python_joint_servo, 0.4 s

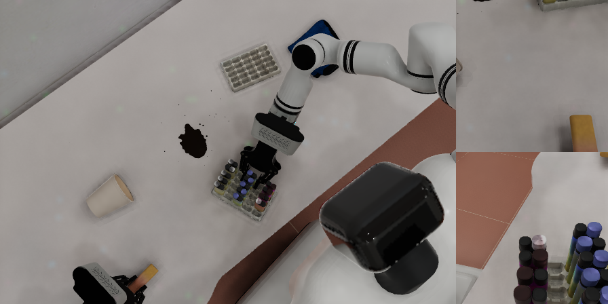R joints 38 107 -125 -46 95 64 -102, 261 -35 20, -16 63 -76, 97 25 0, 26. L joints -25 -76 141 44 51 62 -60, 267 296 37, 1 -52 -85, -100 -3 0, 22. Camera 117 178 1203, 18 -18 -97, -70 -71 0
right.servo_j([0.671, 1.859, -2.186, -0.807, 1.658, 1.125, -1.783])
right.gripper.move(0.026)
left.servo_j([-0.442, -1.322, 2.469, 0.760, 0.892, 1.086, -1.039])
left.gripper.move(0.022)

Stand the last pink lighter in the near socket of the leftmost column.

left.servo_j([-0.354, -1.164, 2.527, 1.162, 0.786, 0.891, -1.712])
left.gripper.move(0.000)
